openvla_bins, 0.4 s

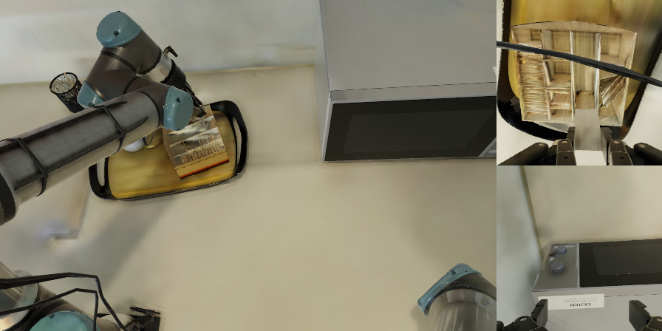R 527 -105 501, 13 0 99, -99 -3 13, 87. L -131 -152 934, 39 34 85, -37 -79 49, 32. Camera 876, -11 -48 -87

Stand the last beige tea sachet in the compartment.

128 128 128 128 128 128 255 130 137 145 128 128 128 0
